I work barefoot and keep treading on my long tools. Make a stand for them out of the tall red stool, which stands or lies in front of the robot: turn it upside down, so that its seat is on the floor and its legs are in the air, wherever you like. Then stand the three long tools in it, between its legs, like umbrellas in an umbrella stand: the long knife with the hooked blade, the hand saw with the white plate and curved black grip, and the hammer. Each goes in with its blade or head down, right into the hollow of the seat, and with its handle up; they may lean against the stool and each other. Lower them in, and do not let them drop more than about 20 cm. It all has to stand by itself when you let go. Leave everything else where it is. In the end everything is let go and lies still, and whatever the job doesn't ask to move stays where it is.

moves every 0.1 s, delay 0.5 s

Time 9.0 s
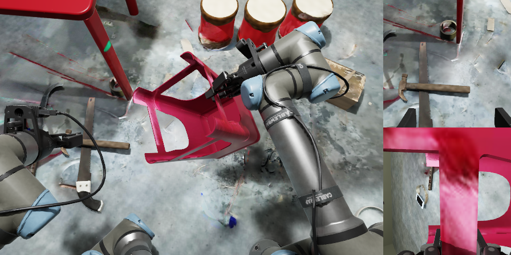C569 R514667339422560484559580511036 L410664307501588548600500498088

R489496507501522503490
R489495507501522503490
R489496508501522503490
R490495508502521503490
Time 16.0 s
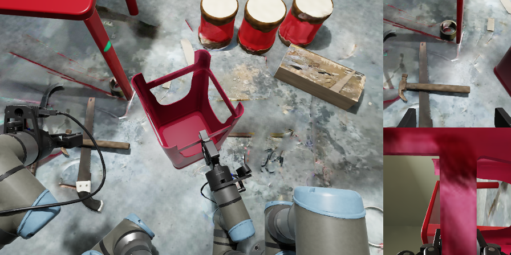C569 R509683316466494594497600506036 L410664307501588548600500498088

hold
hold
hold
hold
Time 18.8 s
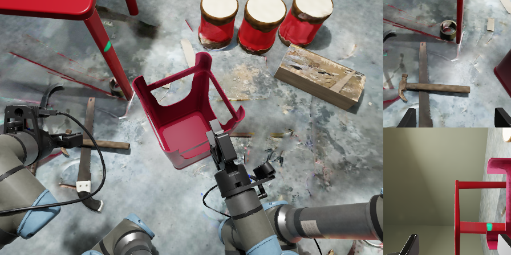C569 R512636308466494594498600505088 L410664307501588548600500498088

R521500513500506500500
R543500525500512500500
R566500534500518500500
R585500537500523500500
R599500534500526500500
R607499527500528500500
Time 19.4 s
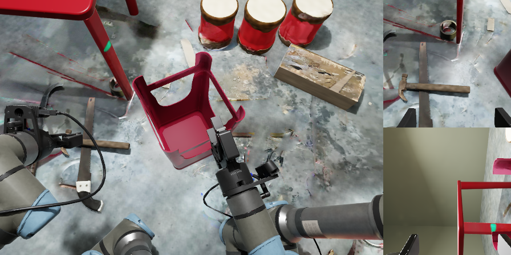C569 R514636309468494595498600505088 L410664307501588548600500498088

R608499518500527500500
R603499509500526500500
R590500502500522500500
R571500497500518500500
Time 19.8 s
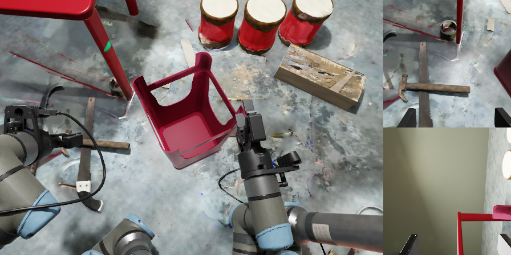C569 R541636322493494600499600506088 L410664307501588548600500498088

R545500497500511500500
R520499498500505500500
R505499500
hold
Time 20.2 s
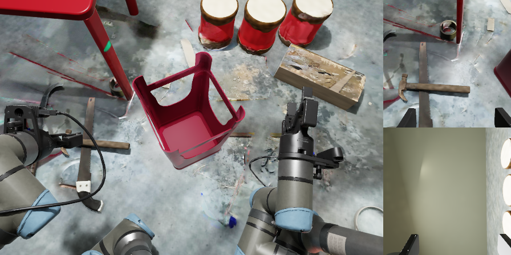C569 R578636327526494596502600506088 L410664307501588548600500498088

hold
hold
L499503502499501501500
L496511507498506503500
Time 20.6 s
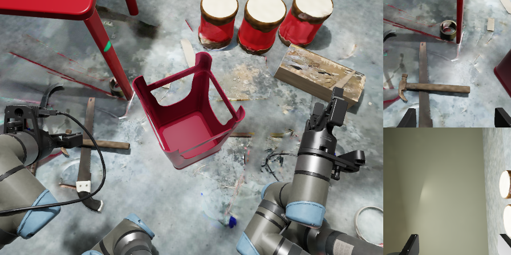C569 R589636327535494594502600505088 L410664307501588548600500498088

L492524514496512506500
L489539521493519509500
L489552527491524511500
L492563531489529513500
L496574533488534514500
L502582532486537516500
L507589529486540516500
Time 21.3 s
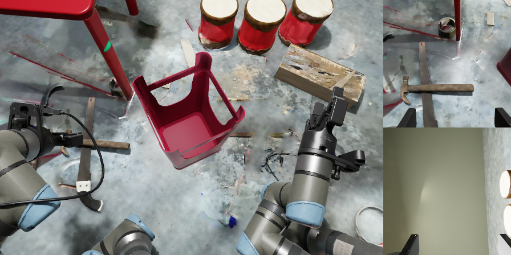C569 R589636327535494594502600505088 L408671311501590544599506486088

L514592524486541516500
L518593518486542515500
L522590511485541515500
L524584504486539514500
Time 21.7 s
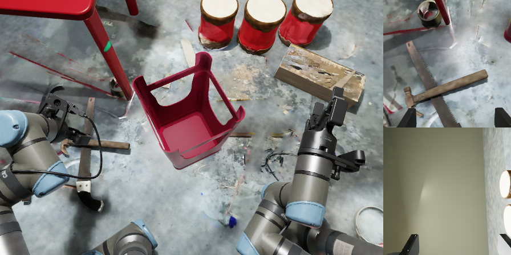C569 R589636327535494594502600505088 L406696322500595530583517447088

L524576498487536512500
L522566494488532510500
L519554492490527508500
L515540493492520507500
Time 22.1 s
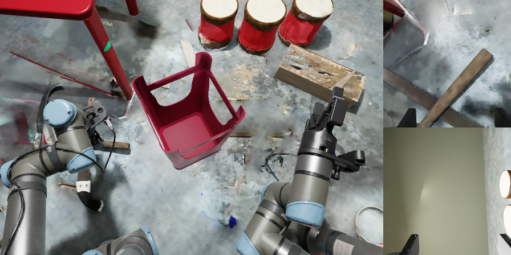C569 R589636327535494594502600505088 L411728330492599514542516411088

L509525495495513504500
L504511497498506502500
L501503498
hold
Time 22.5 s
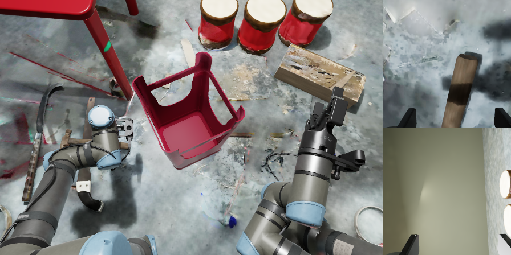C569 R589636327535494594502600505088 L419753329483598504501504400088

hold
hold
L500501500
L500502500
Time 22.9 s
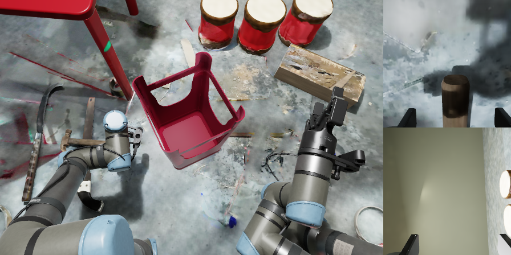C569 R589636327535494594502600505088 L421759327480598502489500401088

L499503500
L499504500
L499504500
L499504500
L498503500
L498504499
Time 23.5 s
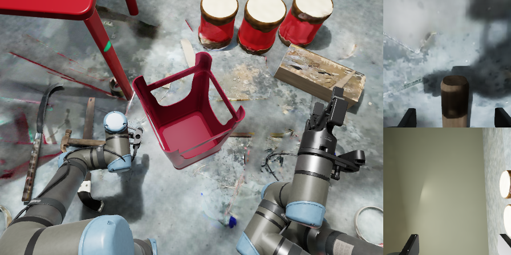C569 R589636327535494594502600505088 L421759327480598503489501401088

L498504499
L499504499
L499503500
L499504500
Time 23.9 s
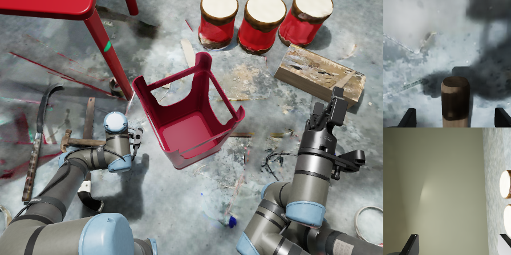C569 R589636327535494594502600505088 L421760327480598503489501401088

L498504500
L498504499
L498504499
L499504499
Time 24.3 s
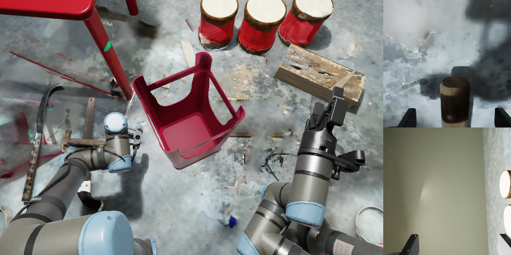C569 R589636327535494594502600505088 L421761327480598503489501401088

L499504500
L499503500
L499503500
hold
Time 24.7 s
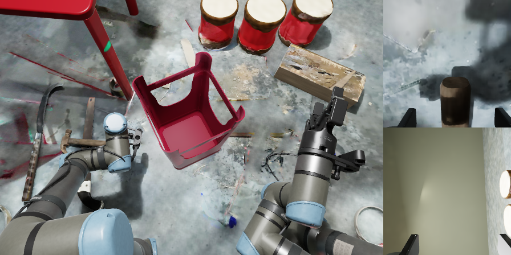C569 R589636327535494594502600505088 L420762327480598503489501401088

hold
hold
hold
hold
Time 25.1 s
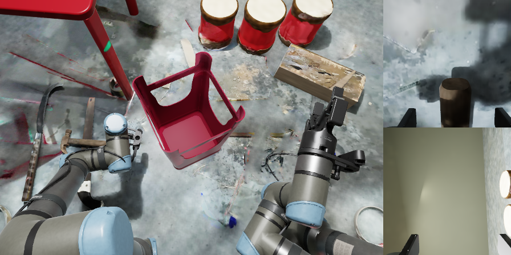C569 R589636327535494594502600505088 L420763327480598503489501401088

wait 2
L500500500499500500460
L500500500500500500460
L500499500500500500460
L500499500500500500460
L500499500500500500460
L500499501500500500460
L500499501500500500463
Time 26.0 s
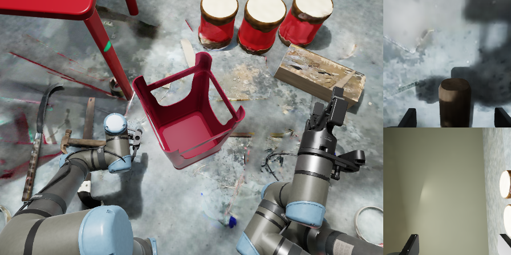C569 R589636327535494594502600505088 L420764327480598502489500401072

L500499501500500500468
L500499501500500500468
L500499501500500500468
hold
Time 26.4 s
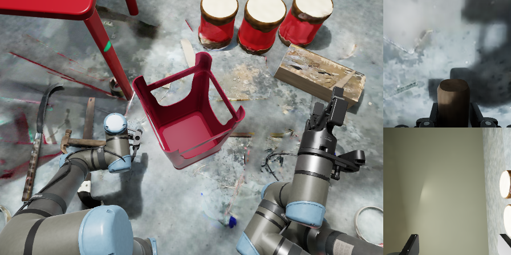C569 R589636327535494594502600505088 L420764327480598502489500401033

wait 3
L499488501500500498490
L498478501500500495490
L495463501500500491490
L493457501499500490490
L487446502499500487490
L483442503498500486490
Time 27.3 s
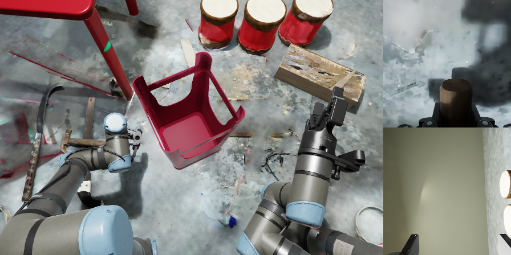C569 R589636327535494594502600505088 L420763327480598501489499401033

L476439504499500484490
L473441504498500485490
L467444504499500485490
L464447505498500485490
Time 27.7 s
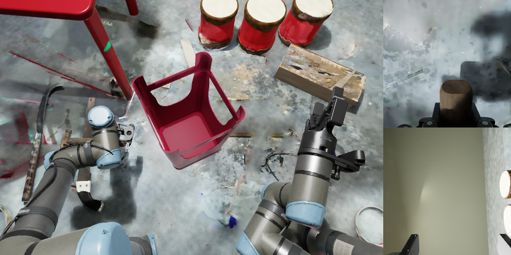C569 R589636327535494594502600505088 L418749327492600500489499401033

L459451506499500485490
L456453506498500484490
L454456506498500483490
L453456506497500482490
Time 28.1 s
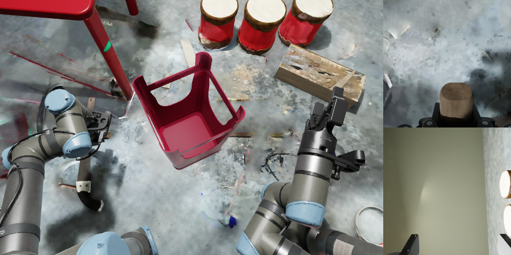C569 R589636327535494594502600505088 L409728328512599498489499401033

L453457506498498482490
L453456506498497482490
L457455506499491484490
L461454507499487486490
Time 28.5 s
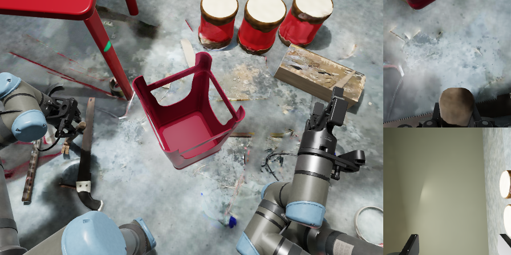C569 R589636327535494594502600505088 L393710330532595496489500401033

L473453505500482489490
L482453504501480490490
L498450502501479493490
L506446502501478495490
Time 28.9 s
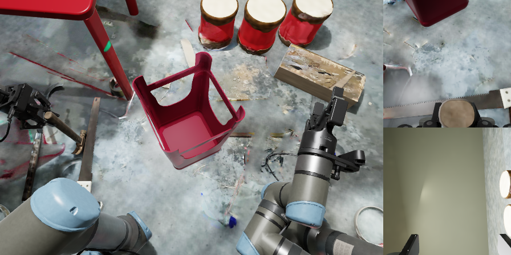C569 R589636327535494594502600505088 L377694332552585496493500400033

L518442501501478498490
L523441501501477499490
L530441500500479501490
L532444501500480500490
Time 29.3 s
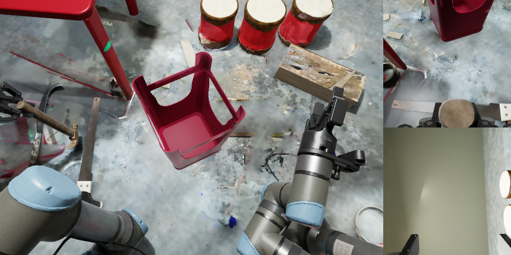C569 R589636327535494594502600505088 L369678334562578510517500401033

L536446500500482500490
L539446501501482500490
L542448501500484501490
L544449501500485501490
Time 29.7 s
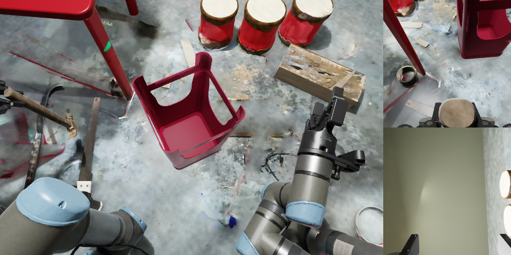C569 R589636327535494594502600505088 L376657334558576528543500410033

L545451501500486500490
L545451500501486500490
L545451500501487500490
L545451500501488500490
